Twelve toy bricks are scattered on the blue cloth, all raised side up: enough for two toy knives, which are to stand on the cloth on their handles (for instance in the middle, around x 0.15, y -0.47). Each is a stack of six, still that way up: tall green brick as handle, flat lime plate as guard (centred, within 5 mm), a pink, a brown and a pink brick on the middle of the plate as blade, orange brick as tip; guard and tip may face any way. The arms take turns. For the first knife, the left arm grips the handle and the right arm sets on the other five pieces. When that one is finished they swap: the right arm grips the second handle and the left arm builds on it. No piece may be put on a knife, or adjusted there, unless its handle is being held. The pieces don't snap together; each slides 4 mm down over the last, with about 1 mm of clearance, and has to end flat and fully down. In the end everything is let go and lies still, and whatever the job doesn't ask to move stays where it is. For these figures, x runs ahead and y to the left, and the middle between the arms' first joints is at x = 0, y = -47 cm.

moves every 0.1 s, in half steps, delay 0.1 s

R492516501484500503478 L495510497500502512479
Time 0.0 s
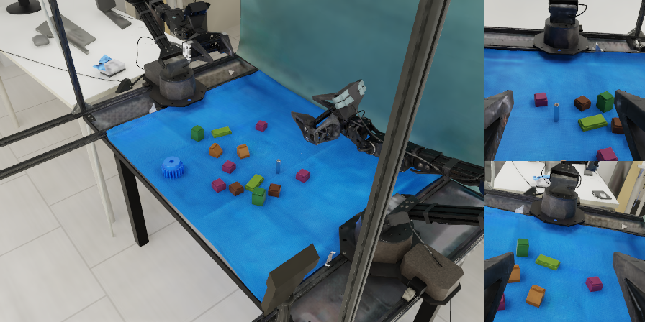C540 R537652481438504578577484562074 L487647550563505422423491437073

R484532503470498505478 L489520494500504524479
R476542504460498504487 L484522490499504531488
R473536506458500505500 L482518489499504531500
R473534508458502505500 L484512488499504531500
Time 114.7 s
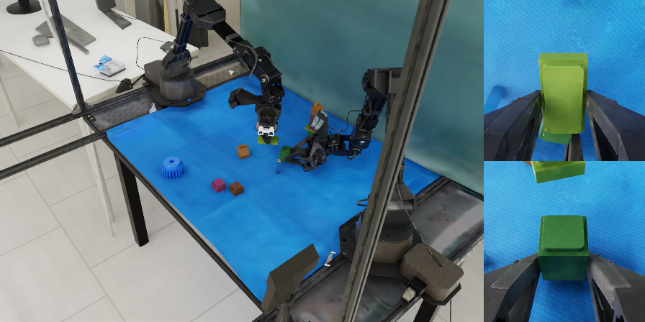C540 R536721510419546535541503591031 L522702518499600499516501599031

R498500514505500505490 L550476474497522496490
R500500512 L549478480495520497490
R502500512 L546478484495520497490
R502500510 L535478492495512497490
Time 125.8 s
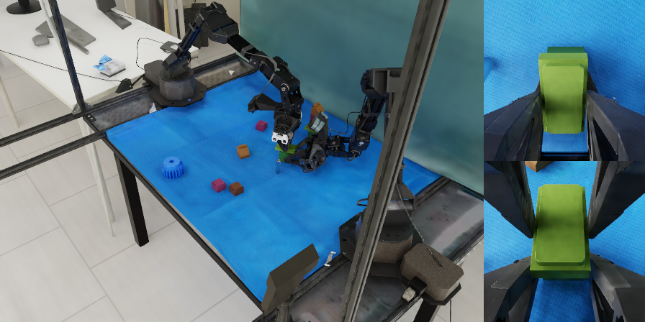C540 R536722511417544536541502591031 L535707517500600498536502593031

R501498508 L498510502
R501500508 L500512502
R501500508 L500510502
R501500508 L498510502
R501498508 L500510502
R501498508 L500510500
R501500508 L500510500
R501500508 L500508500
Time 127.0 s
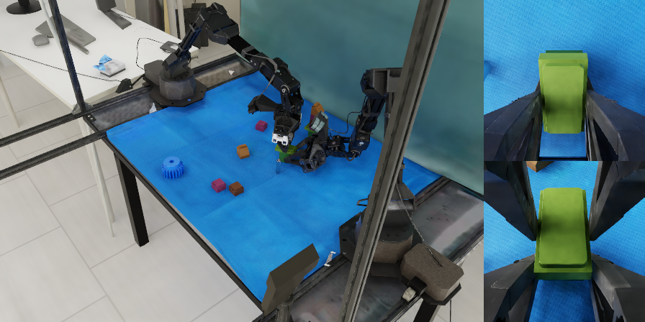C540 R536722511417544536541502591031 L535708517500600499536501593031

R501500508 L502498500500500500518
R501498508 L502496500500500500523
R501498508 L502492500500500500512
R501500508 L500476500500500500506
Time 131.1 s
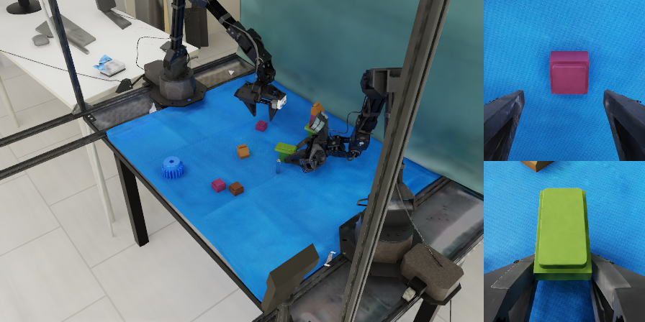C540 R536722511417544536541502591031 L518709555502600499412502547057

R501498508 L497504505
R501498508
R501498508
R501500508
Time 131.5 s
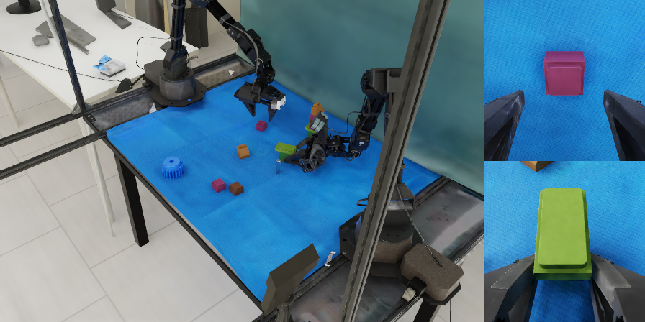C540 R536722511417544536541502591031 L518709556501600499412502547057

R501500508
R501498508 L502512500
R501498508 L500524500
R501498508 L500520500
R501498508 L500518500
R501498508 L500518500
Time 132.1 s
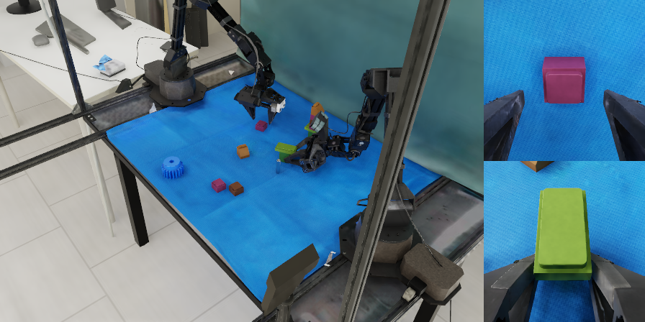C540 R536722511417544536541502591031 L518712556501600499412502547057

R504498510 L498518500
R501500508 L498516500
R501498508 L498516500
R501498508 L500512500
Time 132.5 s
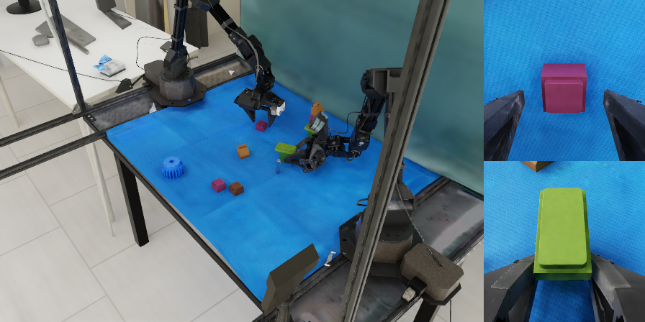C540 R536722511417544536541502591031 L518715556501600499412502547057

R501498508 L500512500
R501498508 L498512500
R501498508 L500508500
R501498508 L498504500
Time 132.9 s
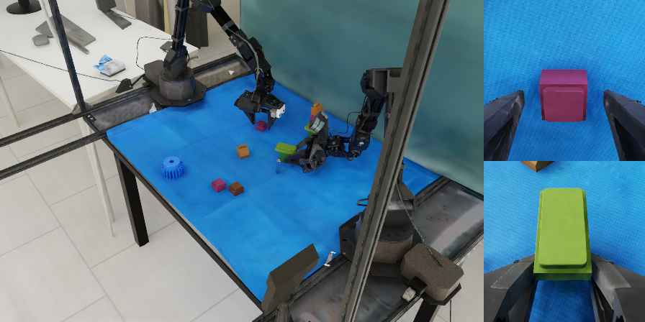C540 R536722511417544536541502591031 L518717556501600499412502547057

R501498508
R501500508
R501498508
R501498508
R501500508
R501498508
R501498508 L500500500502502500460
R501500508 L500500500502502500460
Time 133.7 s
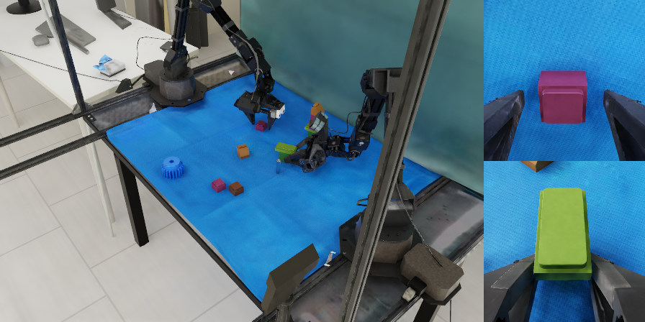C540 R536722511417544536541502591031 L518718556501600499412502547044

R501498508 L500500500500502500472
R503498508 L500500498500502500486
R501498508 L500500498500500500486
R501500506 L500500498500500500486
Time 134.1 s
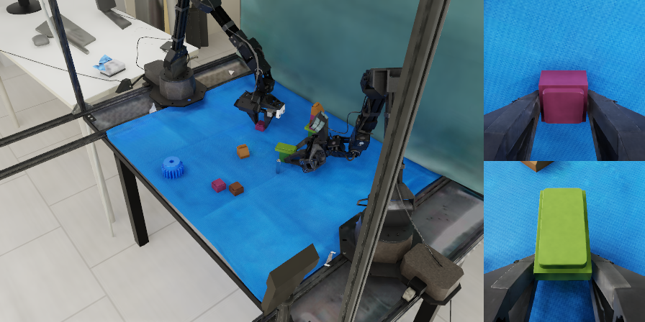C540 R536722511417544536541502591031 L518718556501600499412502547031

R501498508
R501498508
R501498508
R501498508
R501498508
R501498508
R501500508
R501498508
R501498508 L502480498500504500490
R501498508 L502460498500508500490
R501498508 L507444483500524498490
R501498508 L515434465497538496490
R501500506 L518440448497544496490
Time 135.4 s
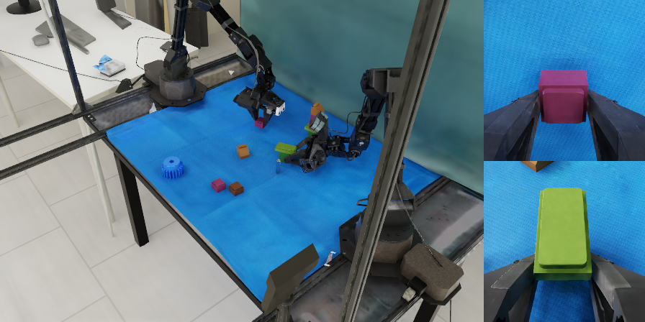C540 R536722511417544536541502591031 L518712554500600500418500557031

R501500508 L519446442497544496490
R501498508 L522454438497546496490
R503500508 L522466438498546498490
R502498510 L522472436498546498490
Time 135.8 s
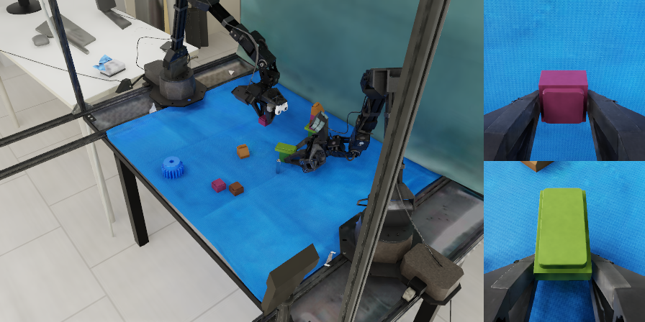C540 R536722511417544536541502591031 L521705545501600499437501578031

R501498508 L522474434498544498490
R501500508 L521474430500544498490
R501498508 L521476430500544500490
R501498508 L519476432500546500490
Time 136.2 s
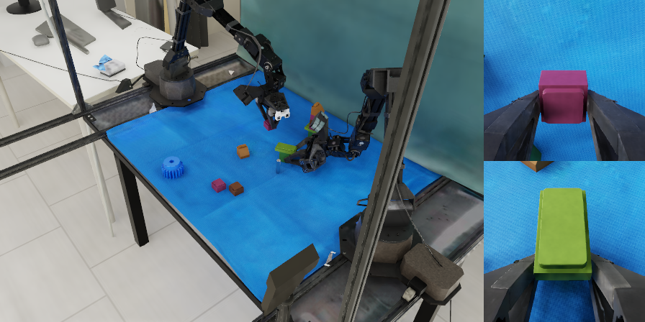C540 R536722511417544536541502591031 L524702534500600499460501592031

R501498508 L522476436498546498490
R501498508 L521476440498546498490
R501500508 L519476442498544498490
R501498508 L517478445498544498490
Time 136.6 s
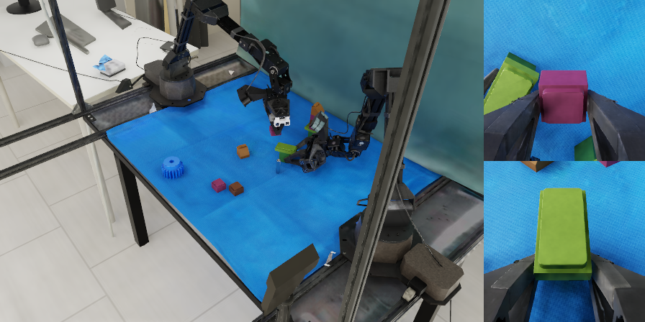C540 R536722511417544536541502591031 L528700525500600499488501599031

R501498508 L518478448498544498490
R501498508 L517482453498546498490
R501500508 L516484461498544498490
R501498508 L512486474498530498490
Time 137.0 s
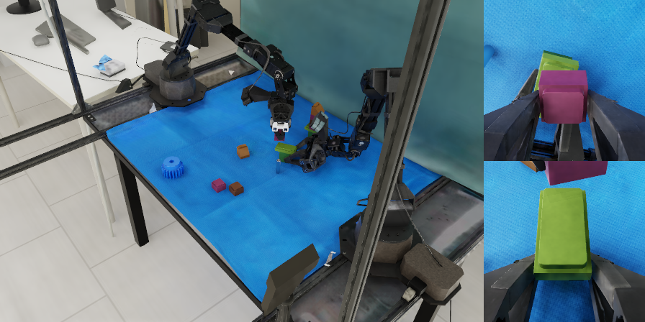C540 R536722511417544536541502591031 L531699518499600499516501599031

R501498508 L513490480498528498490
R501498508 L513494482498530498490
R501498508 L512494484498528498490
R501498508 L511494490498516498490
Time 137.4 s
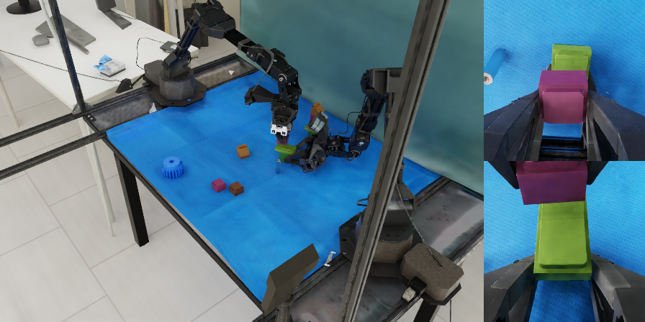C540 R536722511417544536541502591031 L533700516499600499532501595031

R501498508 L510496496498508498490
R501498508 L510496498497504496490
R501498508 L510496500
R501498508 L509500503
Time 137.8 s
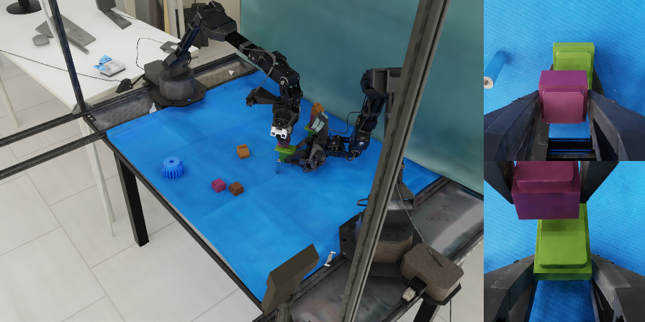C540 R536722511417544536541502591031 L534701515500600499535501594031

R501498508 L507496503
R501500506 L505496505
R501498508 L505492505
R501498508 L503492506
